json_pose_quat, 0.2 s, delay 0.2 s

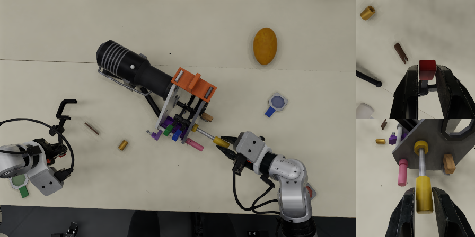R 275 -88 106, 43 76 -48, 88 -48 2, 16. L 248 294 93, 26 -22 -94, -42 85 -32, 16. Camera 144 13 840, 25 1 -97, 3 -100 0
{"right": {"position": [0.275, -0.088, 0.106], "rotation": [0.252, -0.739, -0.441, -0.442], "gripper": 0.016}, "left": {"position": [0.248, 0.294, 0.093], "rotation": [0.102, -0.233, 0.957, -0.141], "gripper": 0.016}}

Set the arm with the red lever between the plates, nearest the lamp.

{"right": {"rotation": [0.252, -0.740, -0.441, -0.442], "gripper": 0.000}, "left": {"position": [0.234, 0.237, 0.127], "rotation": [0.052, -0.200, 0.948, -0.243], "gripper": 0.000}}
